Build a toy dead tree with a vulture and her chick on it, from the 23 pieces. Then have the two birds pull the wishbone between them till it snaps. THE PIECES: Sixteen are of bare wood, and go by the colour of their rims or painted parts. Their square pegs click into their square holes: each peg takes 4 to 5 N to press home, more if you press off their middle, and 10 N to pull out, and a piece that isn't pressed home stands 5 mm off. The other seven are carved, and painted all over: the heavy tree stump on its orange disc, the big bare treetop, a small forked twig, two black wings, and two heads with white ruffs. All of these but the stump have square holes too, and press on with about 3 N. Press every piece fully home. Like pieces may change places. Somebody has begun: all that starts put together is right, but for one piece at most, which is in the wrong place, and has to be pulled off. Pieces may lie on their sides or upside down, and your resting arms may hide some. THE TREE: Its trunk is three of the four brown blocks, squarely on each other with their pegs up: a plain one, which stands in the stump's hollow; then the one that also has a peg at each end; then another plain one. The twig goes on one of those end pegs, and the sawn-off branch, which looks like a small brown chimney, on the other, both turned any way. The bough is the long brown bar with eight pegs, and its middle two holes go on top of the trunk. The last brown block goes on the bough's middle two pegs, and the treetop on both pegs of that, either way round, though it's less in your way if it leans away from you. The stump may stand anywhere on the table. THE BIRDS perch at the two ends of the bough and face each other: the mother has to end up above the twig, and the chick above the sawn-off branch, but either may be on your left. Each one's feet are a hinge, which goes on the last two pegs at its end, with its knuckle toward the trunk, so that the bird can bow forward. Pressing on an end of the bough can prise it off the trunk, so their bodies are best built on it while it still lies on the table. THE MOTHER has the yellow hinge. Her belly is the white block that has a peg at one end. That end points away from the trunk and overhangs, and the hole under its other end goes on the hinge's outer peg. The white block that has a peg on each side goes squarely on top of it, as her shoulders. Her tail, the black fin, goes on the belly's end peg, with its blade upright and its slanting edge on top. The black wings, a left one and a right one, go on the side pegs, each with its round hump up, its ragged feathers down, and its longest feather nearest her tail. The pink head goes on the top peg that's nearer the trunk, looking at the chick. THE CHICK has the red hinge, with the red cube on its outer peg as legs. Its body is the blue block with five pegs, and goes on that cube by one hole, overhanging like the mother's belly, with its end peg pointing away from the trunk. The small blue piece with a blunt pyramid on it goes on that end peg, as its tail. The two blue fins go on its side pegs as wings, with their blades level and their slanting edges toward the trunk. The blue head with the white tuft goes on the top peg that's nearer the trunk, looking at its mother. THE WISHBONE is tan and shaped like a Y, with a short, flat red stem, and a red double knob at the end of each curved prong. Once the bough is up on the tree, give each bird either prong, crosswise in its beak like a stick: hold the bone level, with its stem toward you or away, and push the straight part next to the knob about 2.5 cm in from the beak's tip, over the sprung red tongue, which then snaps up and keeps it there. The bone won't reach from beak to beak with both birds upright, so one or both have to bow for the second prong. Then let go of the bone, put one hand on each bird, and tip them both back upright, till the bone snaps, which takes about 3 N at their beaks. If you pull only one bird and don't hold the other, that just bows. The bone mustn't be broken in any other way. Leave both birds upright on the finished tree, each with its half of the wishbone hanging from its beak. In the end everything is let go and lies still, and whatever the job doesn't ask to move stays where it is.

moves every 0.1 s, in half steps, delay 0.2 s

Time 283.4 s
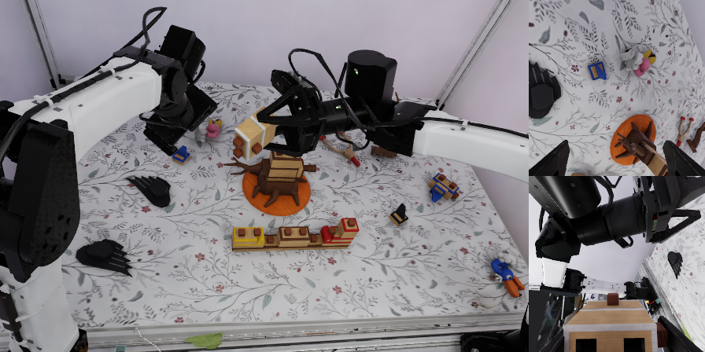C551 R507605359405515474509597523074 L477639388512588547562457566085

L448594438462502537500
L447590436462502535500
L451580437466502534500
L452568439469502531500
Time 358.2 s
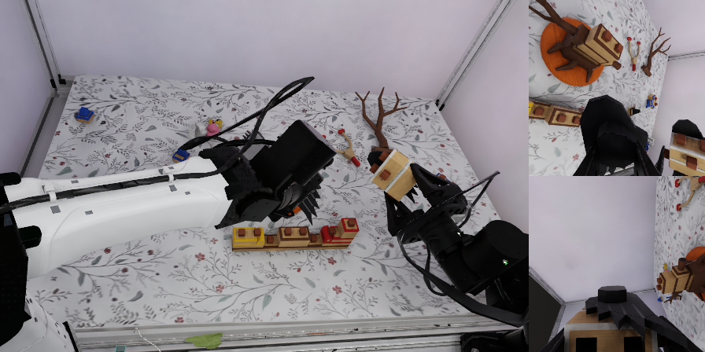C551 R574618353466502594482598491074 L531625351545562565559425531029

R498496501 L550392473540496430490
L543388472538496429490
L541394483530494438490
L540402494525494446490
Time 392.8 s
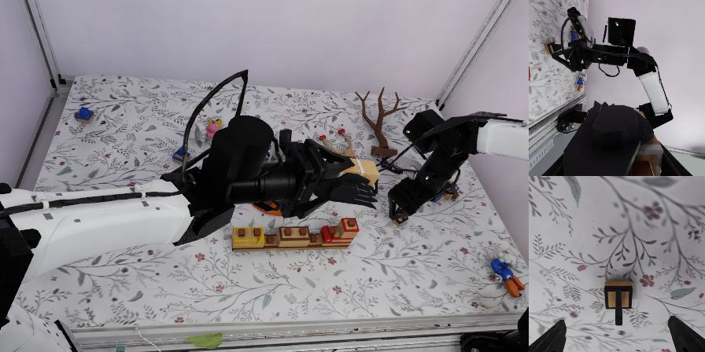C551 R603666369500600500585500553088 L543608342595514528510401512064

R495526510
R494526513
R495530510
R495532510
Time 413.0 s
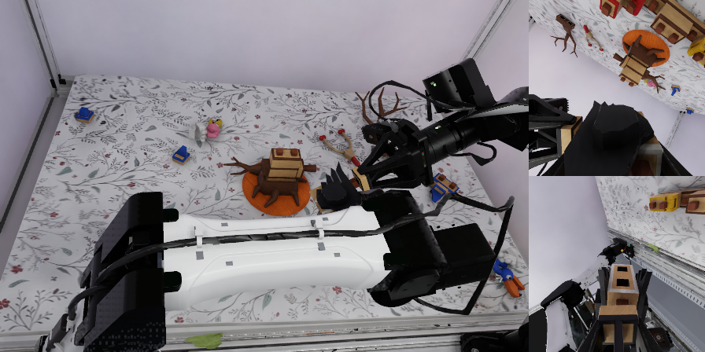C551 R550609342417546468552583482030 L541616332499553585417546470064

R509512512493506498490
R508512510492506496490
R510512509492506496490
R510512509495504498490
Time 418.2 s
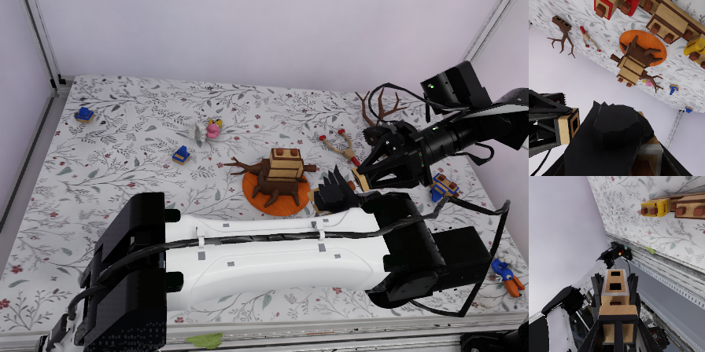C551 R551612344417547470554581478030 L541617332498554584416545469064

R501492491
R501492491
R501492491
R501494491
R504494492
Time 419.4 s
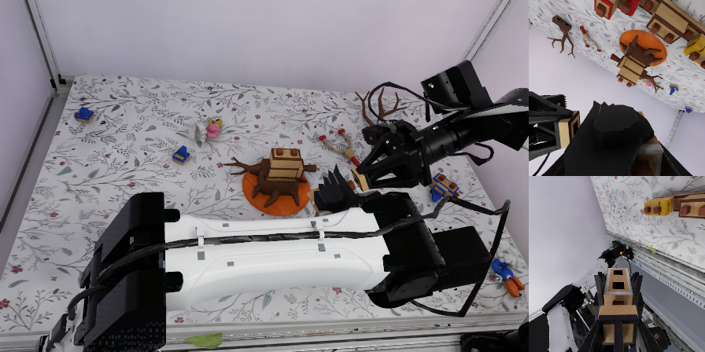C551 R551611344417546470553582479030 L541617332498554584416545469064

R502506499
R502506499
R502506499
R502506499
R502506499
R502504499
hold
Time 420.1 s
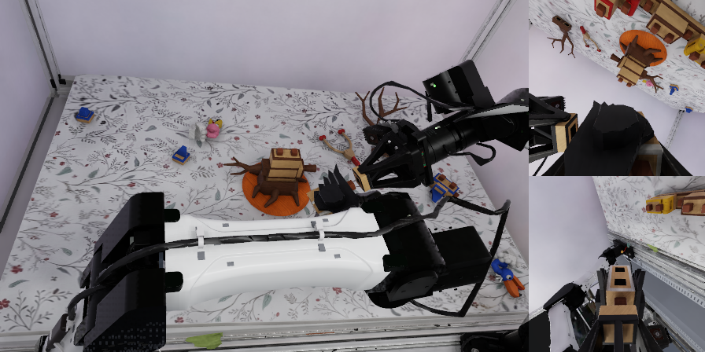C551 R551610343416545469553582479030 L541617332498554584416545469064

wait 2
R499502503
R496504501
R494504502
R494506502
R492504501
R492506501
R490504502
R491502503
R491500503
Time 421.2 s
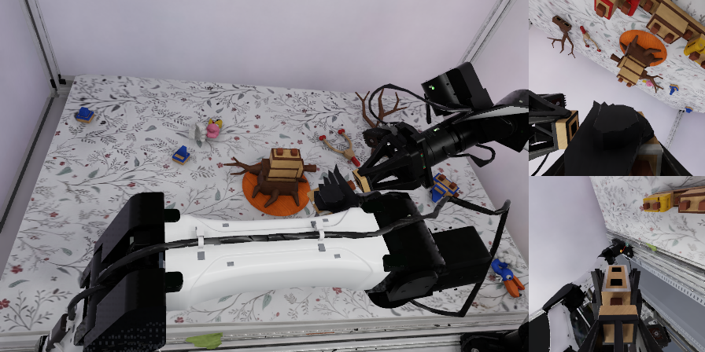C551 R551611343417546468553581478030 L541617332498554584416545469064

R491502505
R491502505
R491502505
R493504505
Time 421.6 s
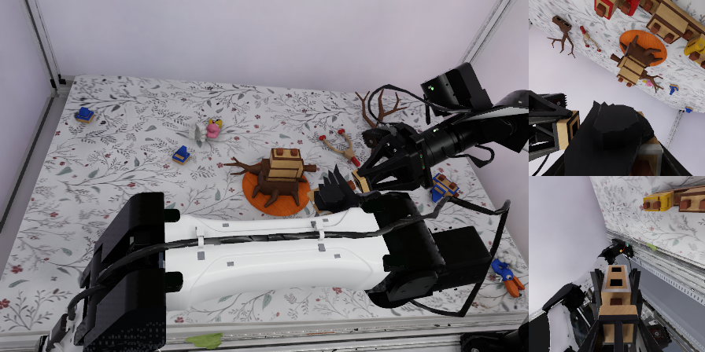C551 R551611343417546468553582478030 L541617332498554584416545469064

R495506504
R497506503
R499508503
R499508503
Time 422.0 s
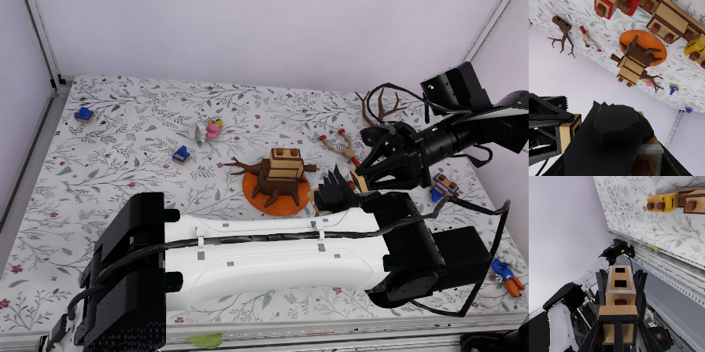C551 R550610343416545469552583479030 L541617332498554584416545469064

R499508503
R498506501
R498506501
R497504499
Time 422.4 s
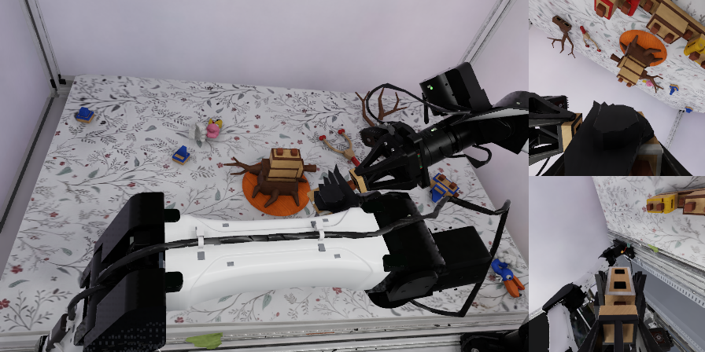C551 R550611343416545469553582479030 L541617332498554584416545469064

R496504499
R496502499
hold
hold
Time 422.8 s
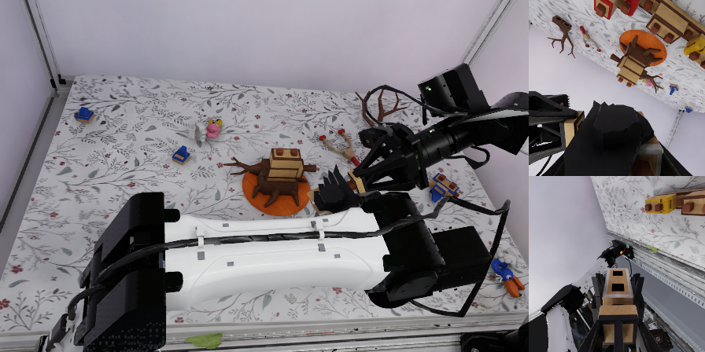C551 R549612343417546469553582479030 L541617332498554584416545469064

hold
R508498504
R515496507502502499490
R522492509
R527490509
R527488509
R522484507
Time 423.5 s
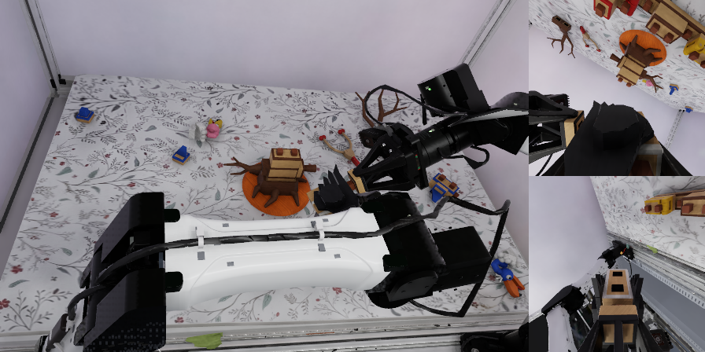C551 R550612343417546470553582478030 L541617332498554584416545469064

R516480503
R508480497
R501480496504496505490
R501480496504498505490
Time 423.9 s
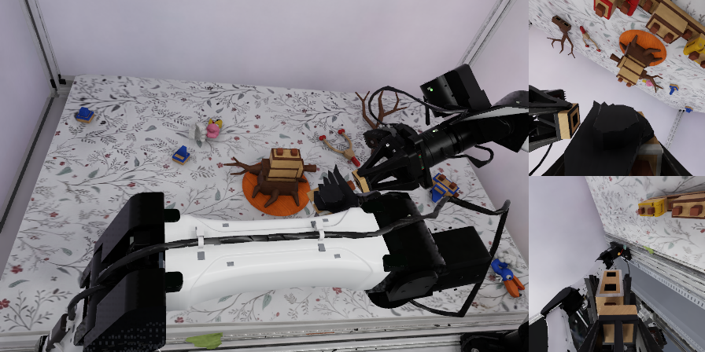C551 R552613344417547470555581477030 L541617332498554584416545469064

R501480496504498505490
R498480494504498505490
R497480492504498505490
R497482492504498505490
R498482494
R501482496
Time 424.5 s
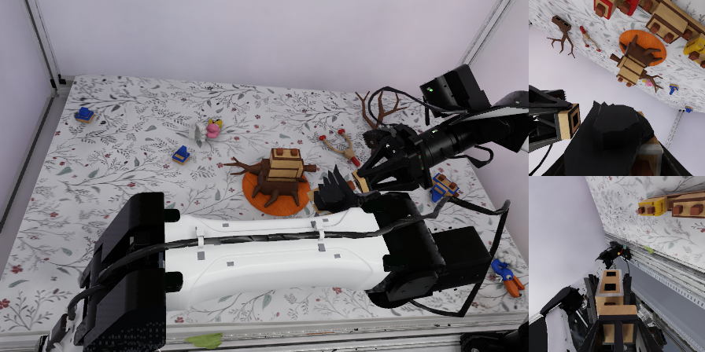C551 R552613344417547469555581477030 L541617332498554584416545469064

R501484497
R501484497
R501484497
R503484497
R503484497
R502484495
R501486497
R501490497
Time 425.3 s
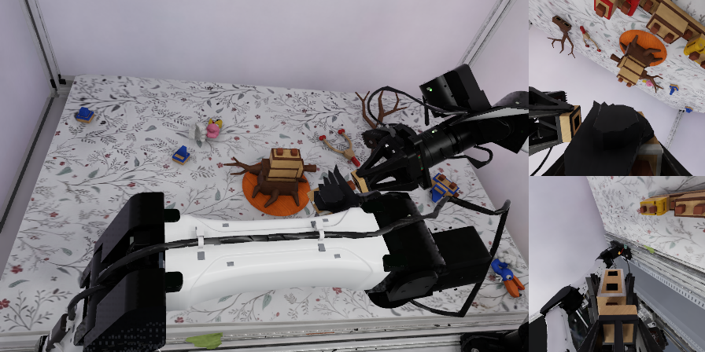C551 R551612344417547470554581478030 L541617332498554584416545469064

R500496500
hold
hold
R498498501
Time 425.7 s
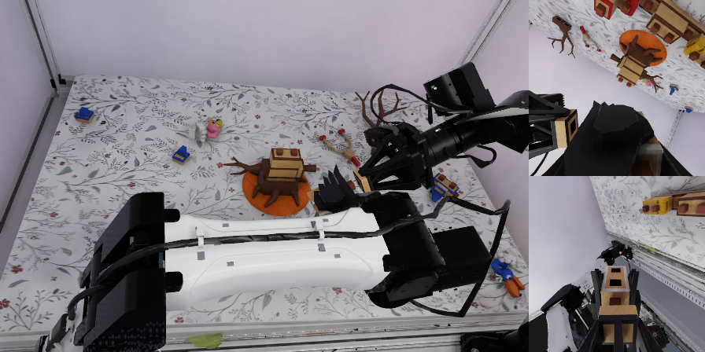C551 R551611343417547470553582479030 L541617332498554584416545469064

R496500499
R494500500
R491500499
R491500499
R492502501
R492502503
R492504503
R494504502
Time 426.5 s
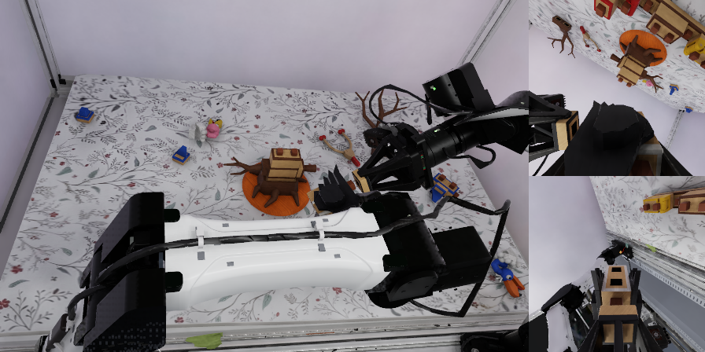C551 R551611343417546470553582479030 L541617332498554584416545469064

R494504502
R494506502
R494506502
R494506502
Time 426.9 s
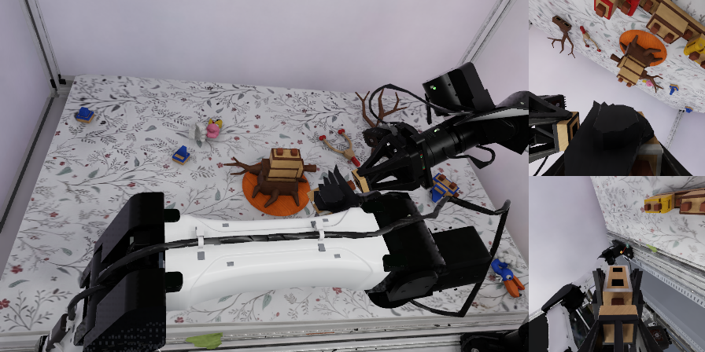C551 R551611343417546470553582479030 L541617332498554584416545469064

R496508501
R497508503
R499508503
R498510501
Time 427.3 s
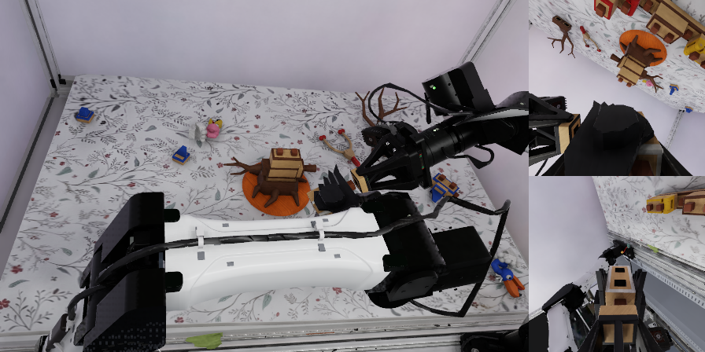C551 R550610343416546470552583479030 L541617332498554584416545469064

R498510501
R498510501
R498508501
R498508501
R497508499
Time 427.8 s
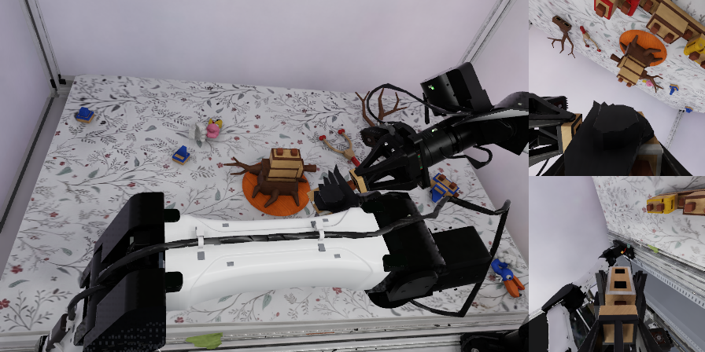C551 R549611343416546470553583479030 L541617332498554584416545469064

R497506499
R499506498
R500506500
R500506500
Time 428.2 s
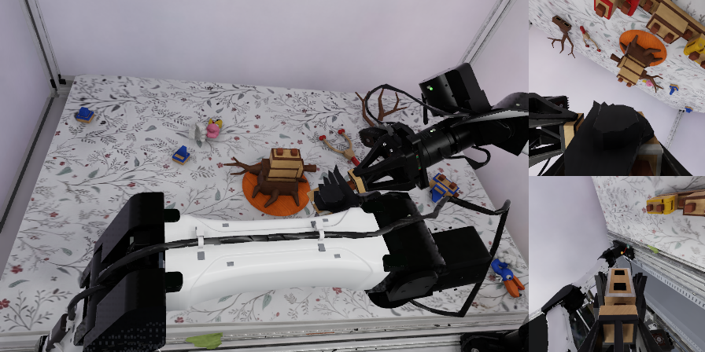C551 R549611343416546470553582479030 L541617332498554584416545469064

R500506500
R500506500
R500506500
R502504499
hold
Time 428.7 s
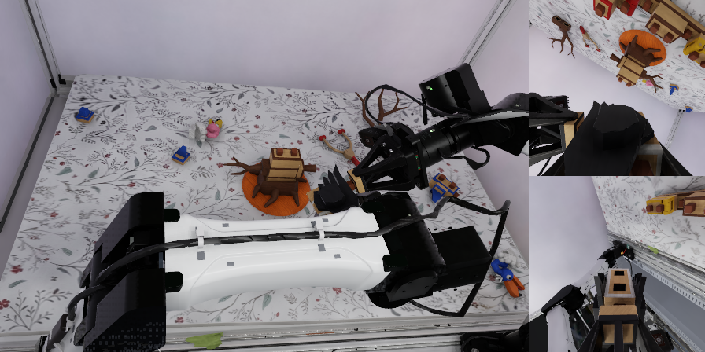C551 R549611343416546470553582479030 L541617332498554584416544469064

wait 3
R505496502
R512492509497500499490
R518488508
R523486511
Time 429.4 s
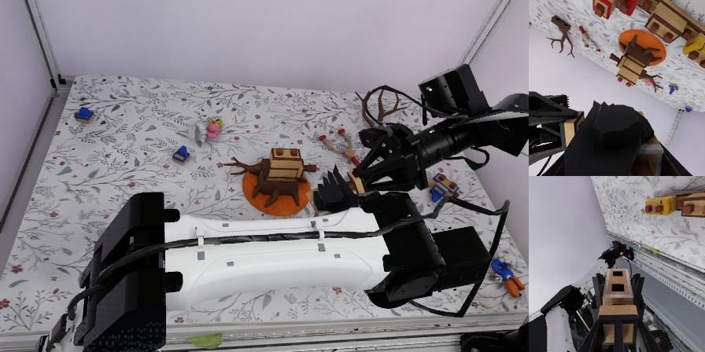C551 R549612343416546470553582479030 L540617332498554584416544469064

R519478512
R514470510504498505490
R512466509505498507490
R503470503505498507490 L496502499
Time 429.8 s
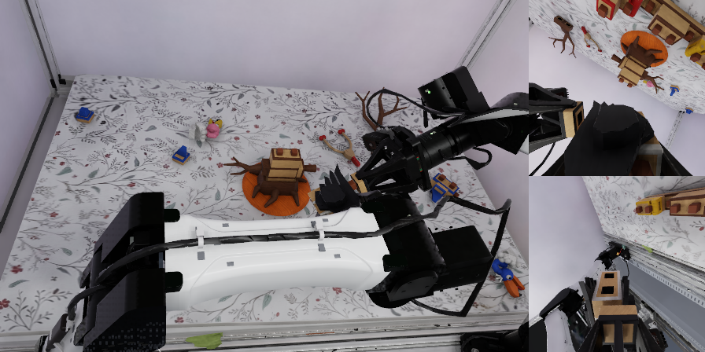C551 R552614344418548469556579476030 L541617332499554584416546469064

R497472499505498507490 L496502499
R493472498505498509490 L496502499
R492472496505498509490 L496502499
R492474496505498509490 L496502499
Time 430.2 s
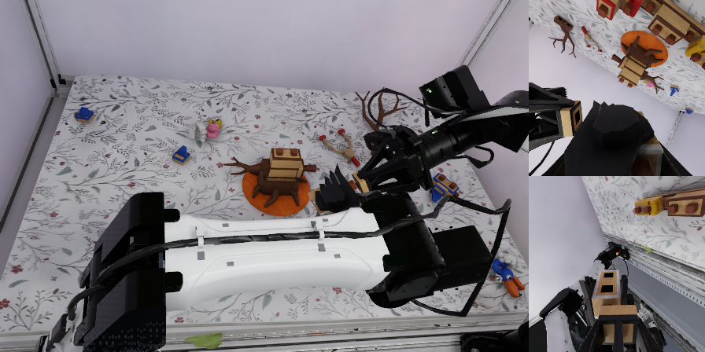C551 R552614344418549469556579476030 L541617332499554584417546469064

R495474498505498507490
R495476498503498508490
R497476499503498508490 L496502501
R497476499503498508490
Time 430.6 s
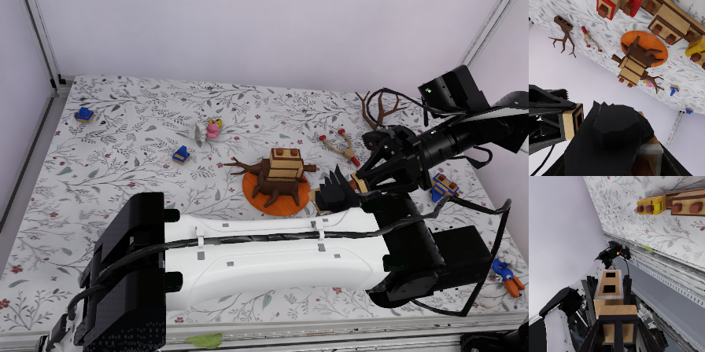C551 R551613343418548469556580477030 L541617332499554584416546469064

R497476499502498506490
R497476499502498506490
R497478499502498506490
R497478499502498506490
R497478499502498506490
R499484496
R501490496
R501496496
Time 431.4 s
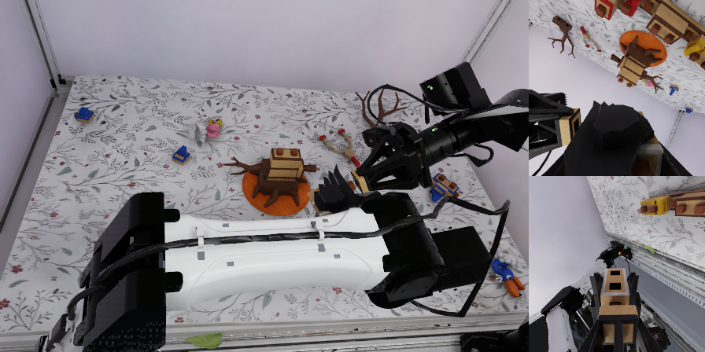C551 R551612344417547470554581478030 L541617332498554584416545469064

R501496497
R501498497
hold
hold
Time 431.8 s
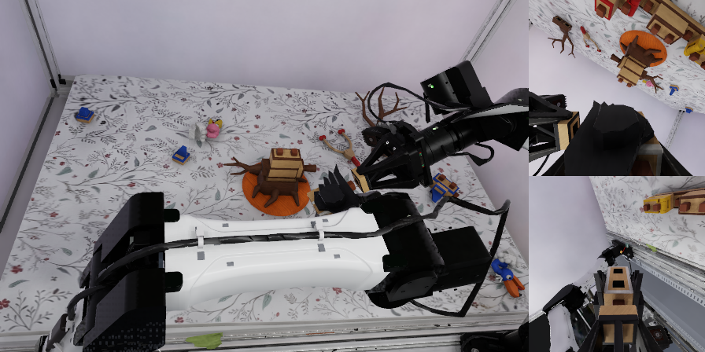C551 R551611343417546469554581478030 L541617332498554584416545469064

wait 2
R499502496
R496504495
R496506495
R496508499
R496510501
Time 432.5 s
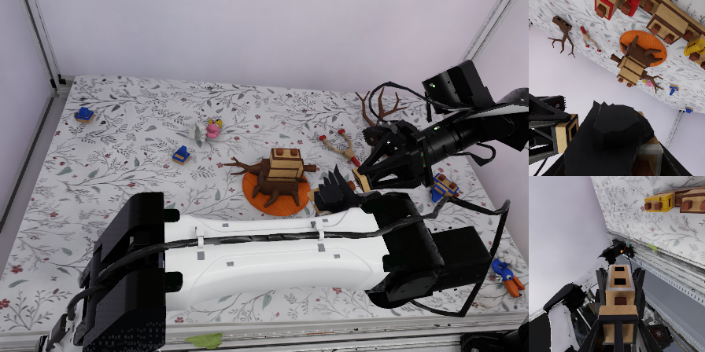C551 R551610343417546469553582478030 L541617332498554584416545469064

R497510503
R497512503
R497512503
R499512503
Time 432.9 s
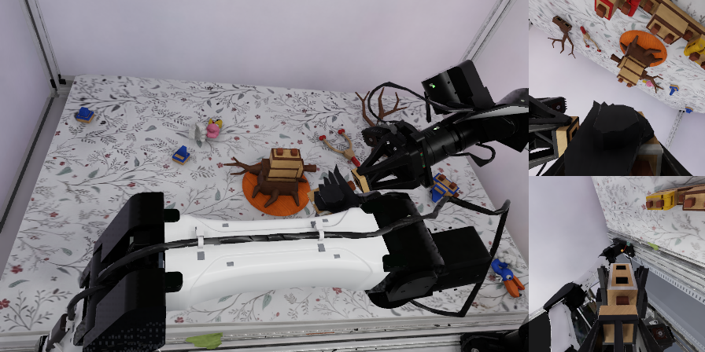C551 R550610342417546468553582478030 L541617332498554584416545469064

R498514501
R500514500
R500510500
R499506503
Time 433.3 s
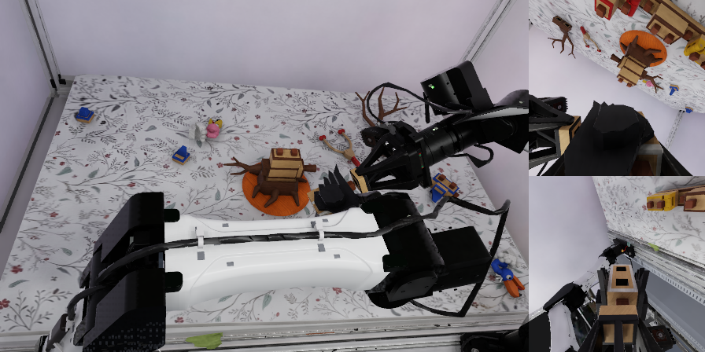C551 R550610342417545469553582478030 L541617332498554584416545469064

R499504503
R499504503
R499504503
hold
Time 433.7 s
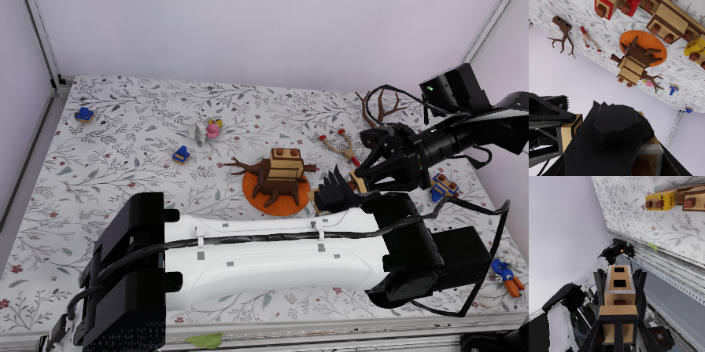C551 R549611342417546468553582478030 L541617332498554584416545469064

hold
R498504501
R496504499
R493504498
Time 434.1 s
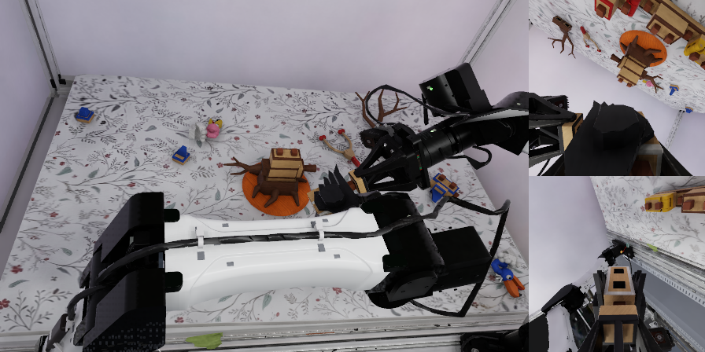C551 R549611342417546469553582478030 L541617332498554584416545469064

R495504498
R497504499
R498504501
hold
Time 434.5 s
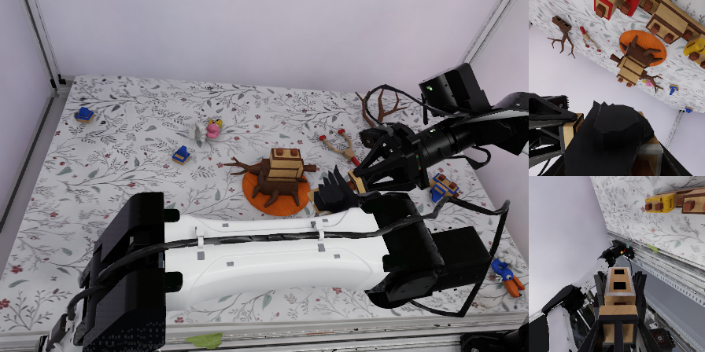C551 R549611342417546470553582478030 L541617332498554584416545469064

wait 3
R508500499499502498490
R517498500
R524492502
R526486501
R528484500
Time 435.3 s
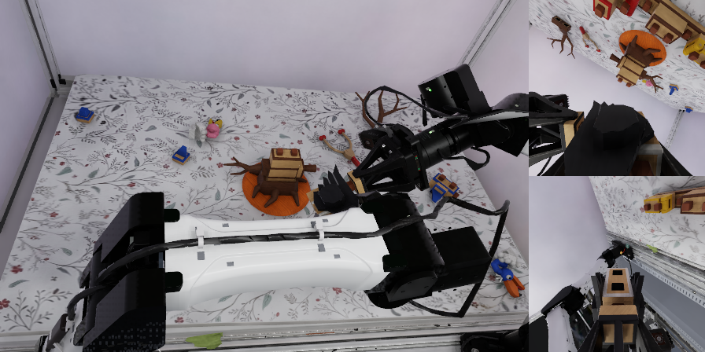C551 R549612342417546470554581477030 L541617332498554584416544469064

R524482502
R520478501
R512478498
R506480498504498505490
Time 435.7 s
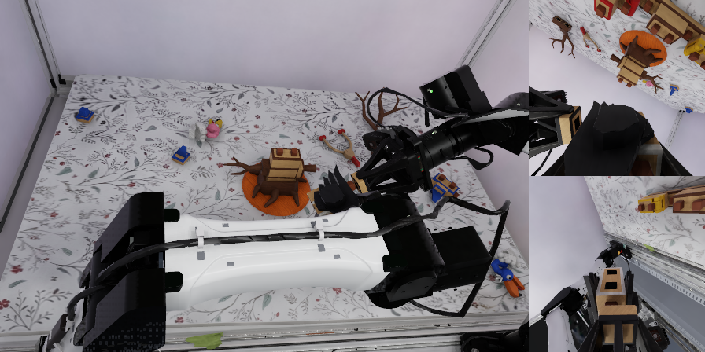C551 R551613343418548469555580476030 L541617332498554584416545469064

R502480499504498505490
R500482500504498505490
R500482500504498505490
R500484500504498505490
R498482501504498505490
R498484501504498505490
R498484501504498505490
R498484501504498505490
R500484500504498505490
R500484500504498505490
R500484500504498505490
R500484500502500506490
R500486500
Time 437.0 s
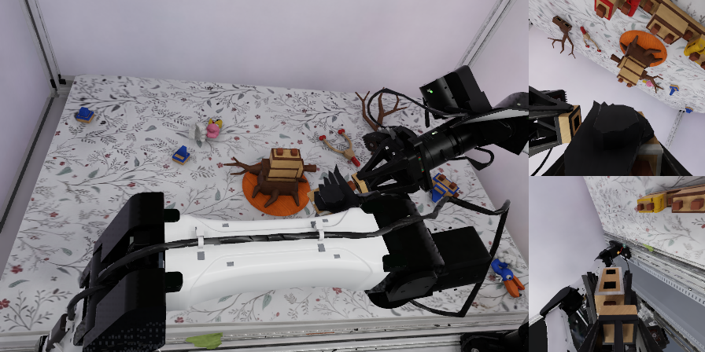C551 R551613343418548469555580476030 L541617332498554584416545469064

R500488500
R499492498
hold
hold
